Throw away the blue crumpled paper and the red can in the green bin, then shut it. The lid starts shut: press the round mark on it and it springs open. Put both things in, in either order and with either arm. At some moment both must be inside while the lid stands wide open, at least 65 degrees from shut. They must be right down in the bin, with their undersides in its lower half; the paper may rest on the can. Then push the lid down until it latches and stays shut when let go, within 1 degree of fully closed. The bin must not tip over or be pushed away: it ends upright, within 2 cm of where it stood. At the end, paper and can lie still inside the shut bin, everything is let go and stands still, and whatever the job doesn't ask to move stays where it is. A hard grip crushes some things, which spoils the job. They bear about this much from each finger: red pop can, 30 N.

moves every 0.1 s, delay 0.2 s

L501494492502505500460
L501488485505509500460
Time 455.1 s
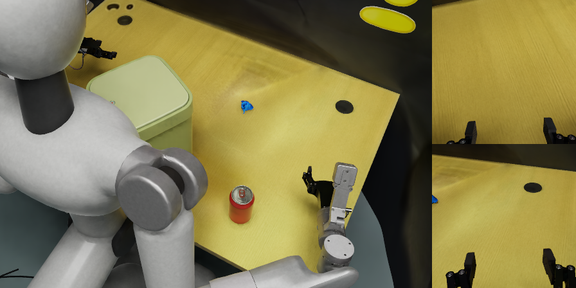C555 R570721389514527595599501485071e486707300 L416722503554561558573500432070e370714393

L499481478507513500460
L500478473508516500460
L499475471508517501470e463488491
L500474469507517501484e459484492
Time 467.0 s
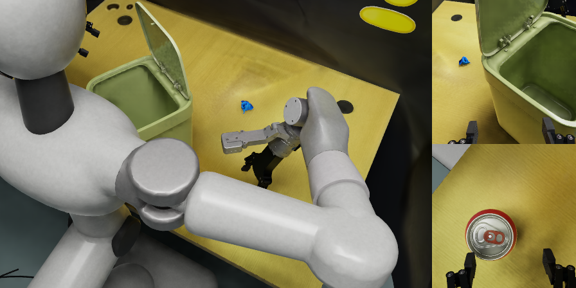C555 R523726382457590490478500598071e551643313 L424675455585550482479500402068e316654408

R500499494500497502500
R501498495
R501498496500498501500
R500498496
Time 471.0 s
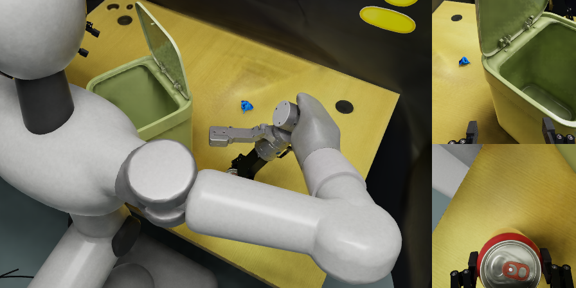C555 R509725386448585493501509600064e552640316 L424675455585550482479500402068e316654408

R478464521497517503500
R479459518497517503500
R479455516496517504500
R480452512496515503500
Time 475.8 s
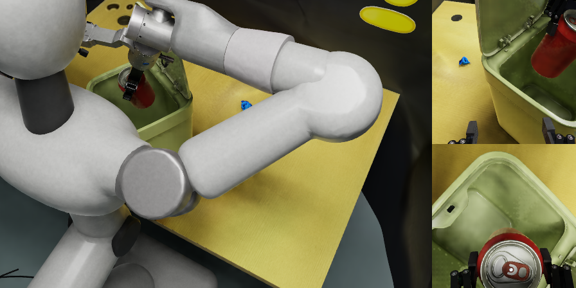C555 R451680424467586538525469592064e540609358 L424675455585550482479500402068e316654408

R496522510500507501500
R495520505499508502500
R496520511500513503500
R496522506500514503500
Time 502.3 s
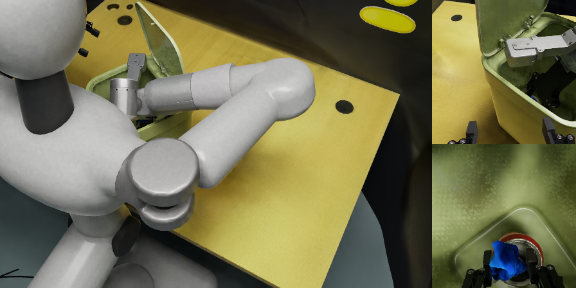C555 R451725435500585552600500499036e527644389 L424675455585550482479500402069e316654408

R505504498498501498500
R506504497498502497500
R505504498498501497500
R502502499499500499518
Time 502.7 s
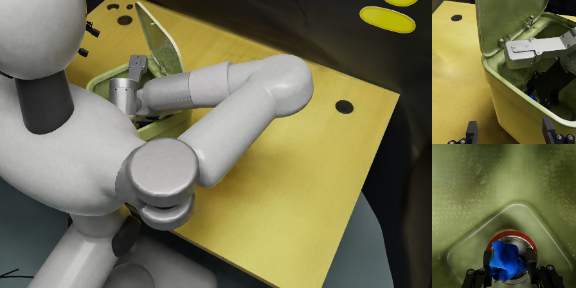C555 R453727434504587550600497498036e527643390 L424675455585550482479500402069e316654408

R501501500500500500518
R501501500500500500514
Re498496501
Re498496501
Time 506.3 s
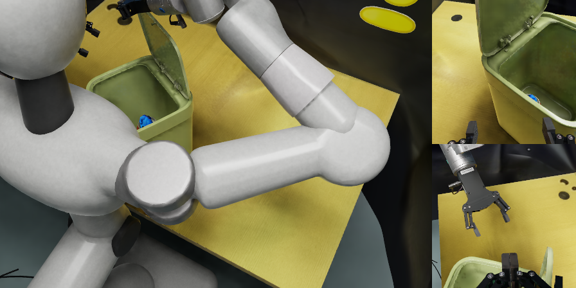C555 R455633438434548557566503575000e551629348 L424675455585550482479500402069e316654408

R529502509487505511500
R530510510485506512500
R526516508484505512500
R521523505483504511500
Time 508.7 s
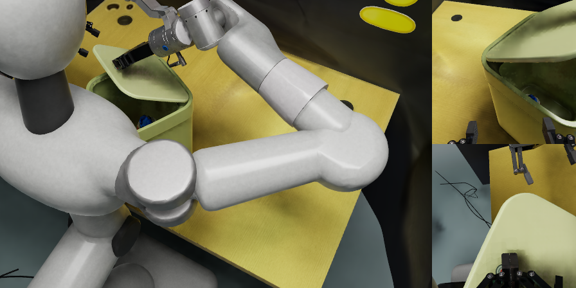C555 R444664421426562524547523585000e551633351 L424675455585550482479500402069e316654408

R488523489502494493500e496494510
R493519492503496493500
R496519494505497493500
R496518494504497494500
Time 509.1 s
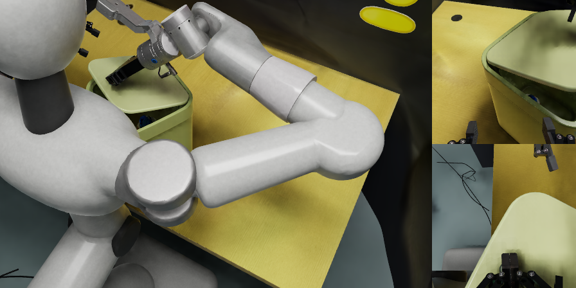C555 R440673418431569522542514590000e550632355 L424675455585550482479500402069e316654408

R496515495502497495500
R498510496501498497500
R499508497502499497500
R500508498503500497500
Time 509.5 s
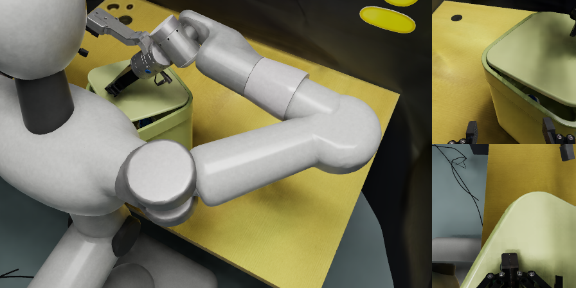C555 R439678416434572522540509591000e549632357 L424675455585550482479500402069e316654408

R499508497502499498500
R499508497502499498500
R499508497502499498500e499495500
R499507497502499498500e499494500
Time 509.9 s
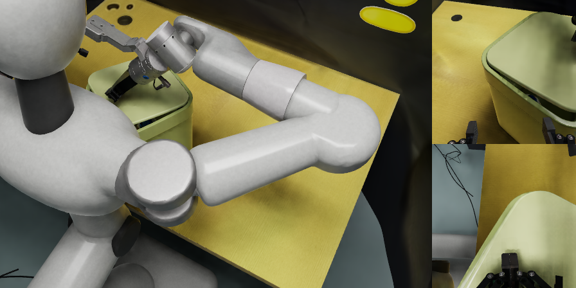C555 R439680416436573525540504592000e549631357 L424675455585550482479500402069e316654408

R501506498502500497500
R500503499
hold
hold
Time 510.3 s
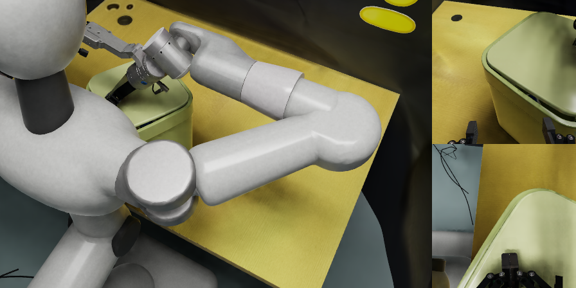C555 R438682415438574526539501592000e549630357 L424675455585550482479500402069e316654408

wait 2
R501503500
R501506500
R500506500
R500505500
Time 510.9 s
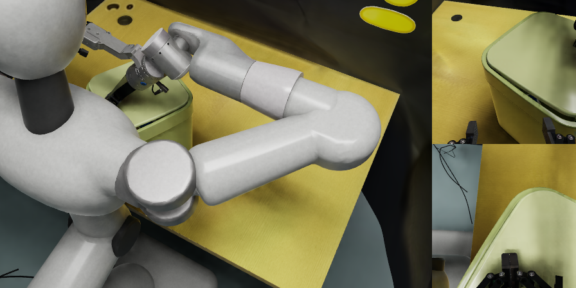C555 R438683415438574526539500592000e548630358 L424675455585550482479500402069e316654408

R500505500
R500506500
R500507501
R500507501
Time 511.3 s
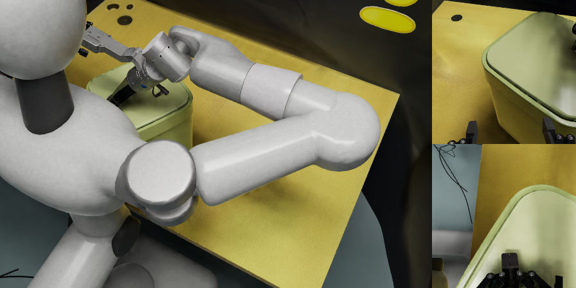C555 R438685415438574526539500592000e549631358 L424675455585550482479500402069e316654408

R501507500
R500500500
R500500500500500500500
hold
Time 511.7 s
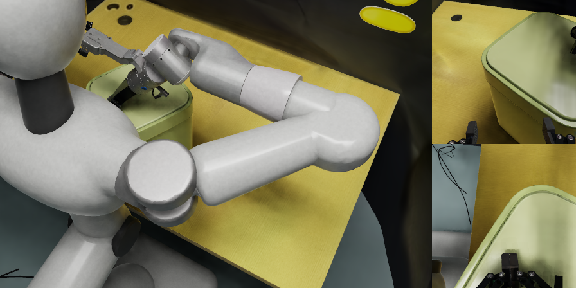C555 R438686415438574526539500592000e549632358 L424675455585550482479500402069e316654408

hold
R500493500
R500485500
R504475501501500500540
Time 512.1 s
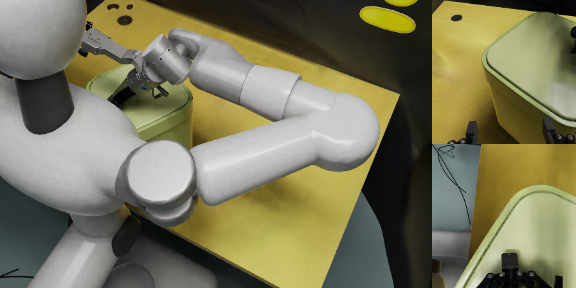C555 R438685414438574526539501592000e549631357 L424675455585550482479500402069e316654408

R508469501501500500540
R513469500502501500540
R516471499502501500540
R516477497501501500530
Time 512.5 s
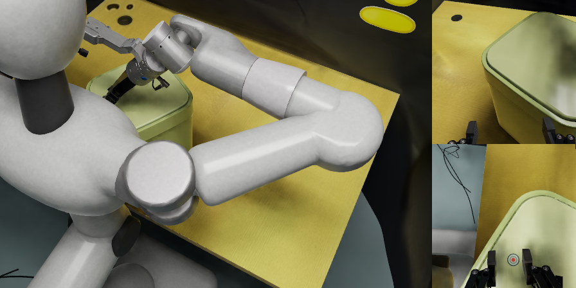C555 R441674413438574525538501592046e549628353 L424675455585550482479500402069e316654408

R515481498501501500518
R512486499501501500505
R510489501
R506494501
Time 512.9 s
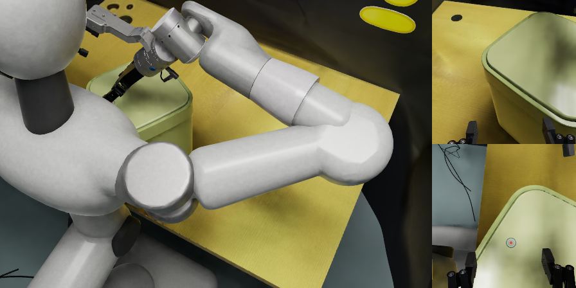C555 R446669411438574525538501592070e550626348 L424675455585550482479500402069e316654408

R503496502e500495494
R501498502e499495496
R501498502
R500498502
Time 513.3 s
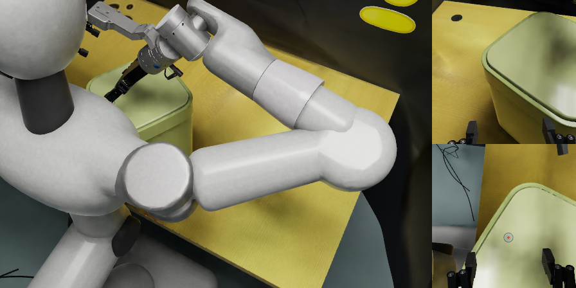C555 R447667411438574526539500592070e551625345 L424675455585550482479500402069e316654408

R500498502
hold
hold
hold
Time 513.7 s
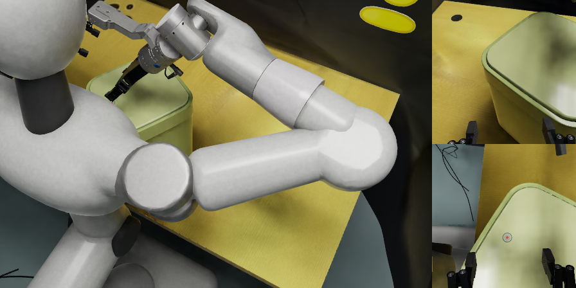C555 R447667411438574526539500592070e550625345 L424675455585550482479500402069e316654408

hold
hold
hold
hold
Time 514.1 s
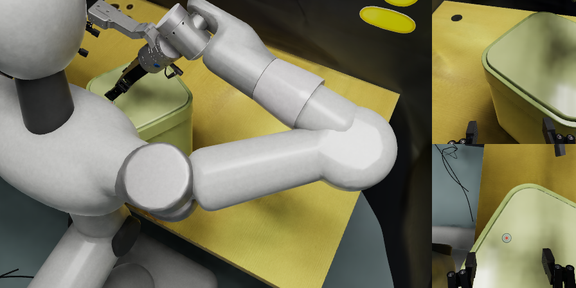C555 R447667412438574526539500592070e550624345 L424675455585550482479500402069e316654408

hold
hold
hold
hold
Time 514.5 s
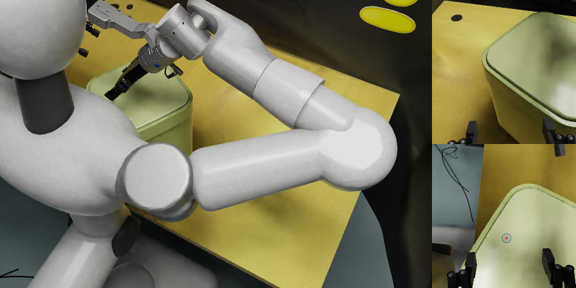C555 R447667411438574526539500592070e550624345 L424675455585550482479500402069e316654408

hold
hold
hold
hold
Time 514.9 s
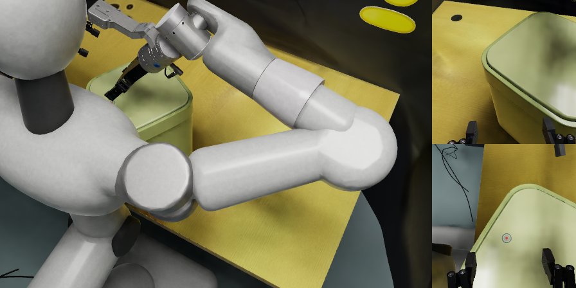C555 R447667411438574526539500592070e550624345 L424675455585550482479500402069e316654408

done
